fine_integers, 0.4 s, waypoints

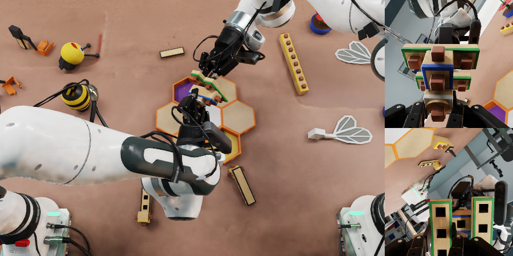R 369 -9 234, -84 53 -14, -51 -67 55, 31. L 320 13 233, 98 -13 -15, -20 -53 -82, 32. Camera -89 19 1042, 36 1 -93, 0 -100 -2
36921,-901,23422,19793,-12769,-20525,3138,32036,1288,23317,-17360,10889,-15991,3211

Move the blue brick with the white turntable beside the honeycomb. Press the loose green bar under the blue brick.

36312,-378,23278,19795,-12756,-20551,3,31820,1464,23333,-17341,10887,-16011,42
